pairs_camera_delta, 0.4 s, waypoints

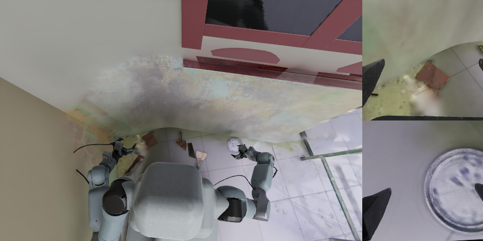R 439 246 1373, -42 -5 91, 64 -72 26, 95. L -341 133 1092, 27 -49 83, 95 30 -13, 101. Camera 1433, 1 -34 -94

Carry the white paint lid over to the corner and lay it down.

R: position x=-3 y=+18 z=+41 rotation rx=-0.2 ry=-0.2 rz=+0.2 grip=-66
